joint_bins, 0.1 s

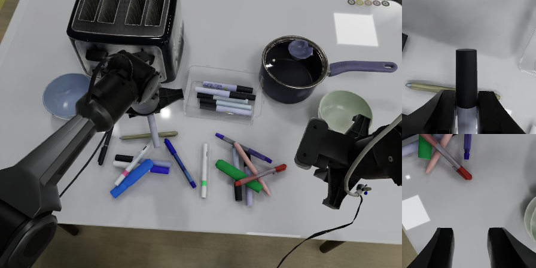R joints 11 79 -70 0 67 -54, 294 -236 183, 24 5 -97, 90 -38 20, 26. L joints -27 124 -108 14 68 -50, 439 113 111, 29 6 -95, 23 -97 1, 15. Camera 111 -14 692, 42 1 -91, 3 -100 0

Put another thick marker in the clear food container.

128 128 128 128 128 128 78 128 128 129 128 128 128 0
